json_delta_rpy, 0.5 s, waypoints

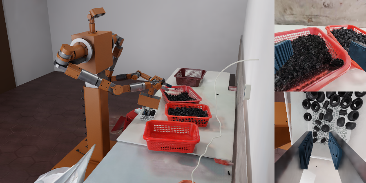R 368 109 55, -23 13 -97, 97 15 -21, 24. L 470 393 178, 93 1 -36, 1 -100 2, 88. Camera 954 -1673 916, -33 88 -34, 94 35 0

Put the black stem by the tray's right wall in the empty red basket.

{"right": {"position": {"x": 1.7, "y": -8.4, "z": -30.9}, "rotation": {"roll": 0.1, "pitch": 0.2, "yaw": 0.2}, "grip": 0.26}}
